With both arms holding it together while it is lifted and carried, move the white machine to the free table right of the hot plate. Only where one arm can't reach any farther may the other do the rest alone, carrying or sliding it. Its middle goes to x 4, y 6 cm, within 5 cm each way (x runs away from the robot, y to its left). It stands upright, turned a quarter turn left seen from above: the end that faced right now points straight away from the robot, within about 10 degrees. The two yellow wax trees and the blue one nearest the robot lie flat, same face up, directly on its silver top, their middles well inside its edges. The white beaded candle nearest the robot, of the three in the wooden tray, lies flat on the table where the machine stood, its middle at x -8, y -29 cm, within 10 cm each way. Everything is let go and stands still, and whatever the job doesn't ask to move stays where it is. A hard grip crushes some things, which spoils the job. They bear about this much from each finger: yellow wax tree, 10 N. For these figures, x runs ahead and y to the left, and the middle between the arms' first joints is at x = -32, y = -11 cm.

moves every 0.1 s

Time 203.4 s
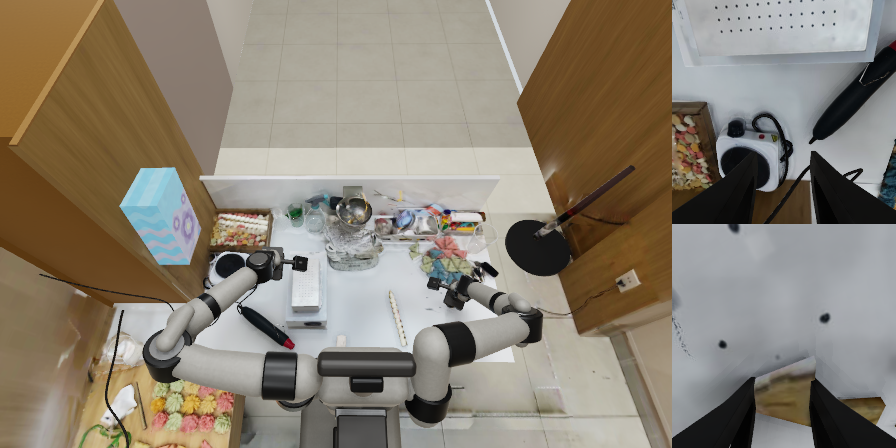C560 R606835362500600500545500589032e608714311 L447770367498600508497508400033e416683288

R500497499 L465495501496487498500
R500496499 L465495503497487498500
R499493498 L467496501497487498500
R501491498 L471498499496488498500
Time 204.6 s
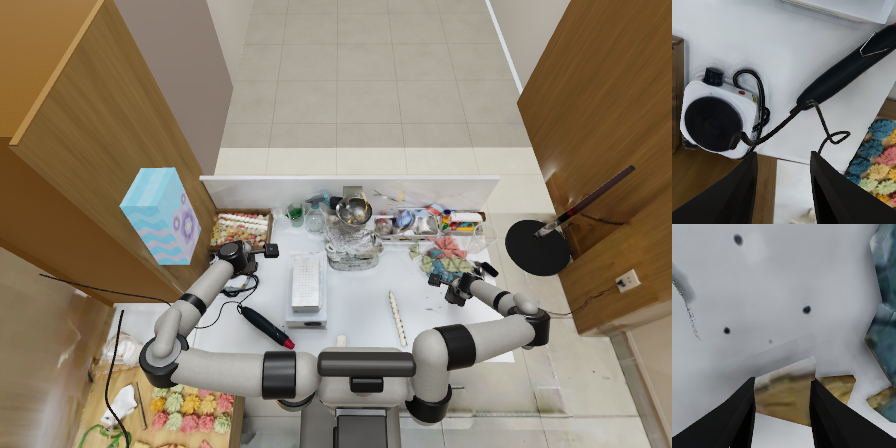C560 R606828364500600503543497590032e609709308 L428767368499600500524501403033e415683286

R501494493
R501494494
R501494494
R501495493
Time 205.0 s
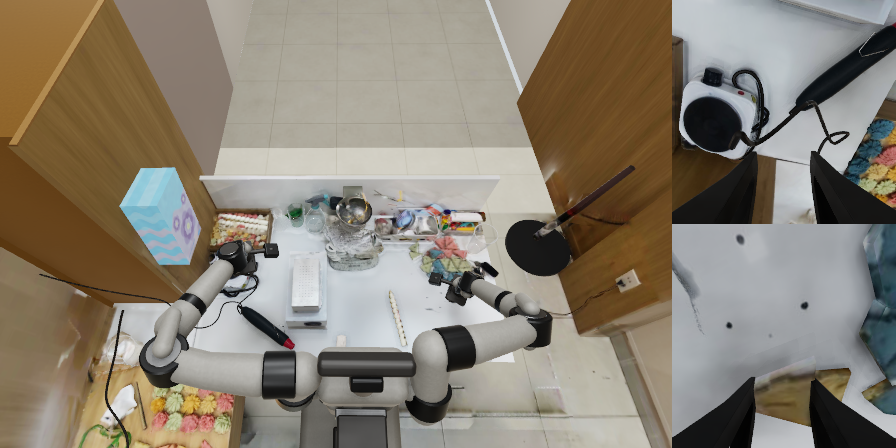C560 R606826364500600503543497590032e609708308 L428767368500600500524500403033e415683286

R501497493
R500499493
R501500493
R501500493
R501500493
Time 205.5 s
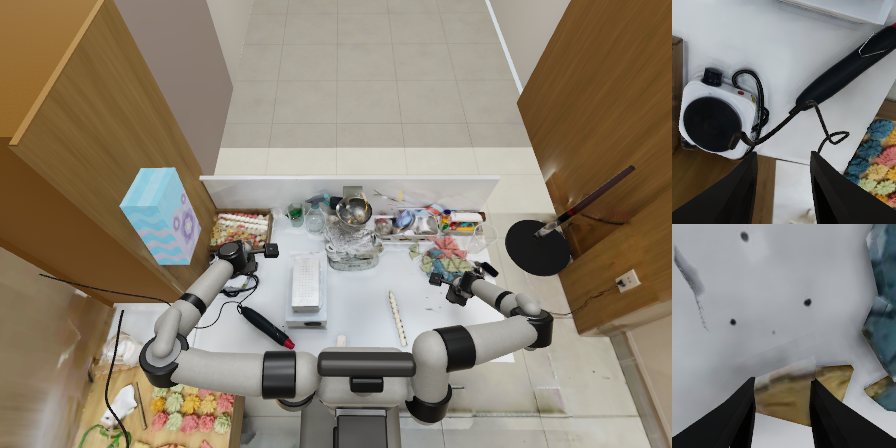C560 R606825363500600502543498590032e609707307 L428767368500600500524500403033e415683286

R500500496
hold
hold
hold
R487495500500496500500
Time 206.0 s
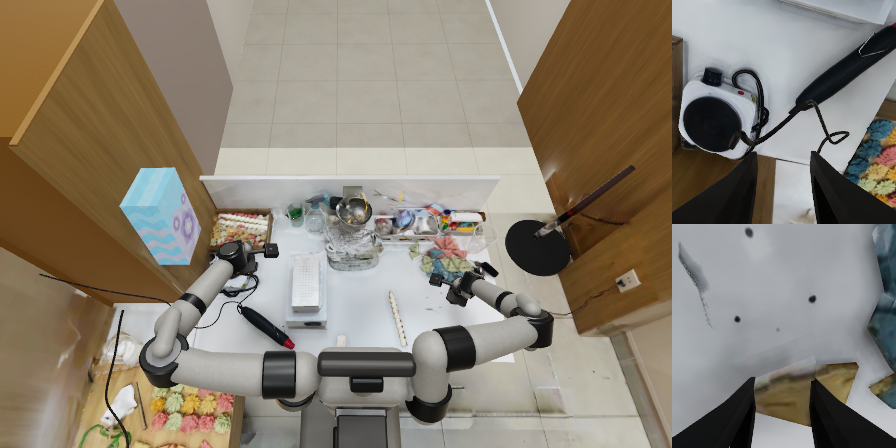C560 R605825362500600501544499590032e609707307 L428767368500600500524500403033e415683286

R474489501500491500500
R465485504500488500500
R468484507501488499500
R465486507501488500500
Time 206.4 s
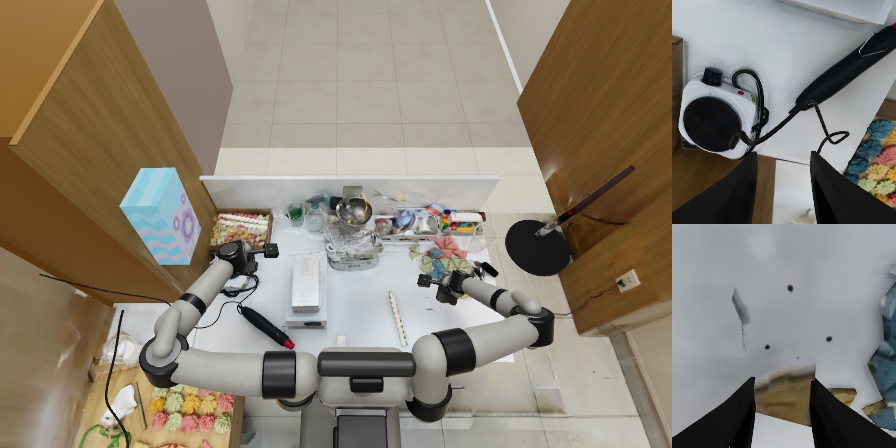C560 R595820362500600500533500594032e608704307 L428767368500600500524500403033e415683286

R465486506501488500500
R466486505501488500500
R466486506501487500500
R466486505500487500500
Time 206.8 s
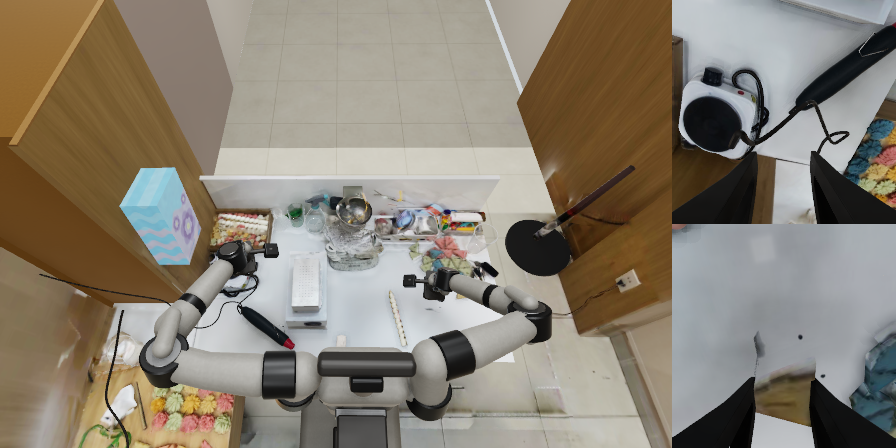C560 R580814363500600500515500599032e606701310 L428767368500600500524500403033e415683286

R466486505500488500500
R465485506501488500500
R465486505501488500500
R465486505501488500500
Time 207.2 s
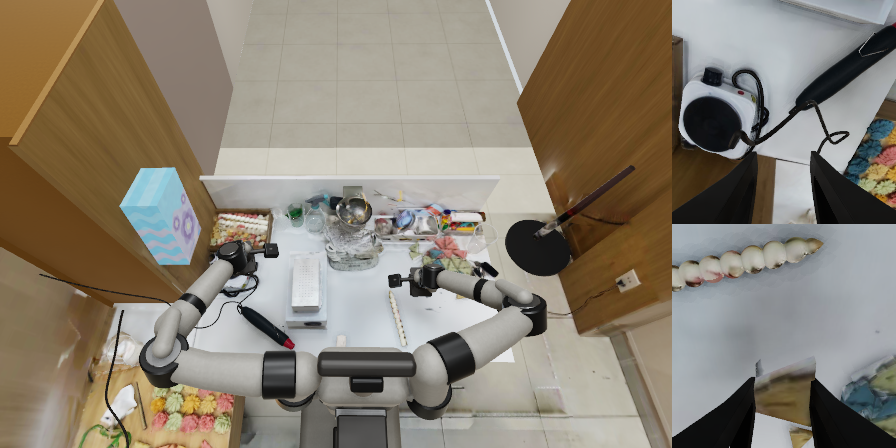C560 R567809365499600500500500600032e603699313 L428767368500600500524500403033e415683286

R466486505501488499500
R466486505501487499500
R465486504501487500500
R465486504501487500500
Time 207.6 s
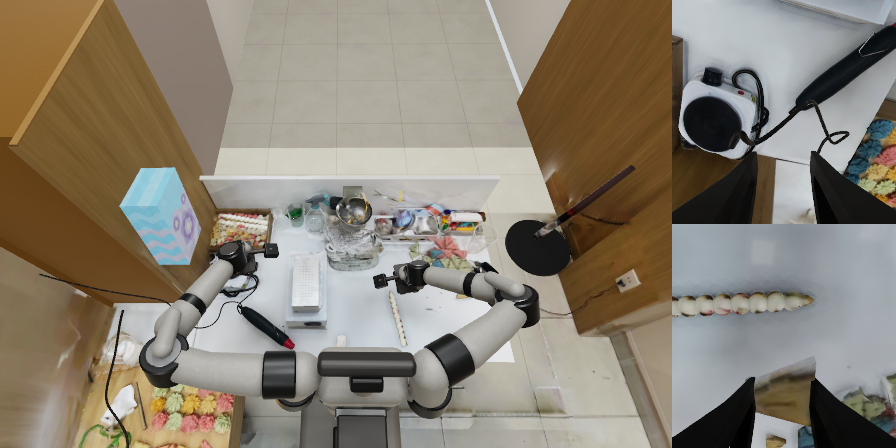C560 R554803366500600500484500599032e599697317 L428767368500600500524500403033e415683286

R464486504500488500500
R463486505501488500500e489500512
R464486505501487500500e489501512
R464485506501487501500
